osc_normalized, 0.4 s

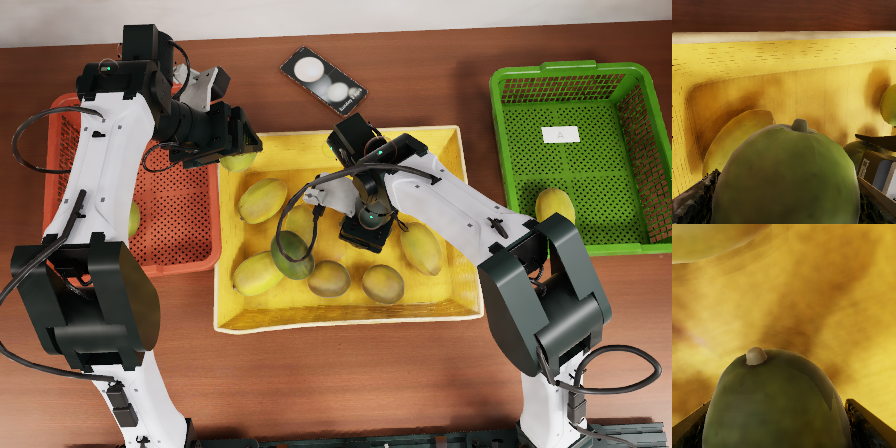R 345 -23 51, 3 13 -99, 93 -37 -2, 57. L 437 161 162, 14 -50 -85, -6 -86 50, 57. Camera 41 24 898, 35 0 -94, -4 -100 -1

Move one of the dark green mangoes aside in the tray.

[-0.022, -0.023, -0.114, -0.003, -0.004, 0.008, -0.17, -0.004, 0.062, 0.002, 0.006, 0.009, -0.002, -0.16]
